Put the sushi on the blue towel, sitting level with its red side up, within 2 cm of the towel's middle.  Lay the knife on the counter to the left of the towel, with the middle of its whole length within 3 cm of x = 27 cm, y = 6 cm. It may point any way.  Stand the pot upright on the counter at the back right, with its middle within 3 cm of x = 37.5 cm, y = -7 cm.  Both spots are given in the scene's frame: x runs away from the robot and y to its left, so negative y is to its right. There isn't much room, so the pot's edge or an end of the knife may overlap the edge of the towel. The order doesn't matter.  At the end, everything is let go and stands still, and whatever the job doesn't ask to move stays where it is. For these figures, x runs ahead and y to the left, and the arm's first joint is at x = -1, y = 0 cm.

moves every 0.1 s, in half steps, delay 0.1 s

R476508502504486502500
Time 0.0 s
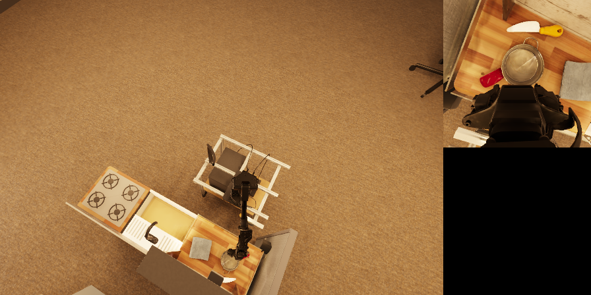C564 R518803253488598484599510490048

R458520506510468504500
R440524508510466504500
R438528512512468502500
R438532514514468502500
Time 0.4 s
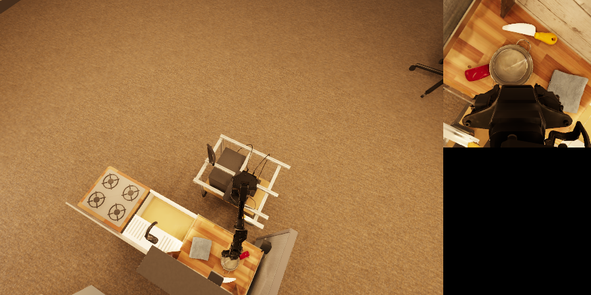C564 R508804253488598484598515516048

R440534512514468502500
R438532512512466500500
R438530510512466500500
R438532512512468500500
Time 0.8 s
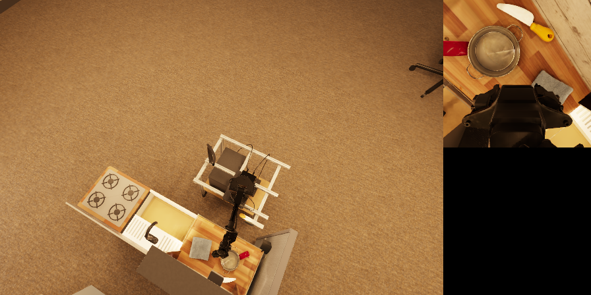C564 R496809255489599489589515542048

R438528508510466500500
R438528508512466500500
R438528508510466500500
R438530510510466500500
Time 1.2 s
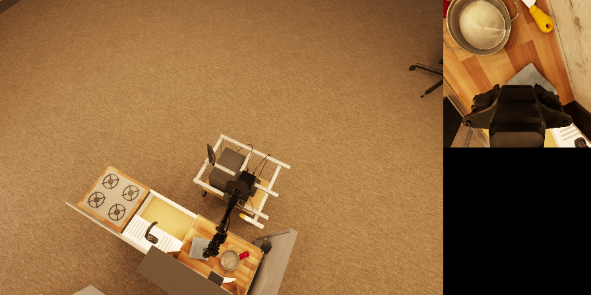C564 R484812256489599492574513566048

R438532510512466498500
R438530508510466498500
R440530510510466498500
R440530510510466498500
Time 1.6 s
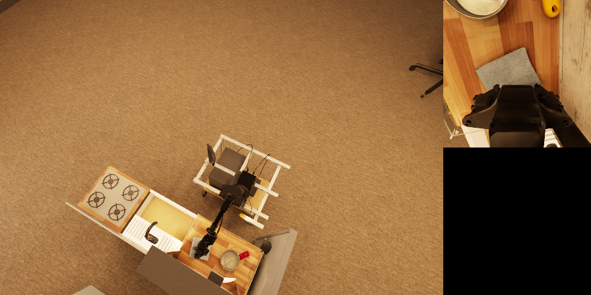C564 R471816257489599494554511584048

R442530510510468496500
R464524508508480496500
R472526508508484496500
R474524506508478496500
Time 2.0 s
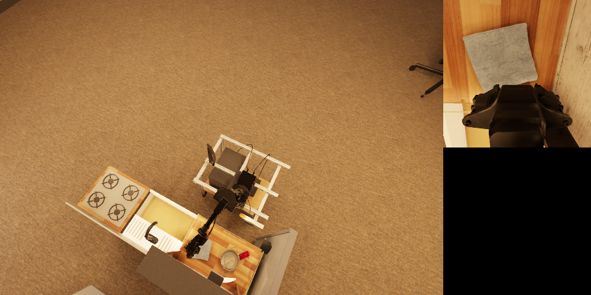C564 R462819257489599496538508592048

R472524506508480496500
R478522508508486496500
R484522506508488496500
R488520504506488496500
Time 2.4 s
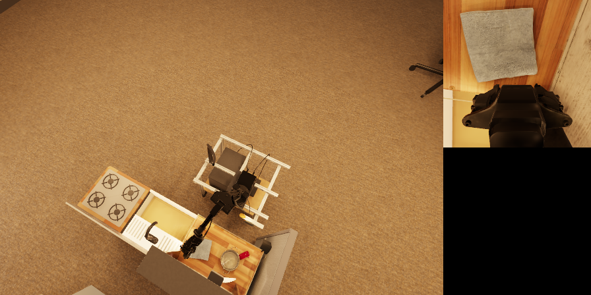C564 R457821258489599497528506596048

R490520504506488496500
R490520506506490496500
R490518504506490496500
R490518504506490496500
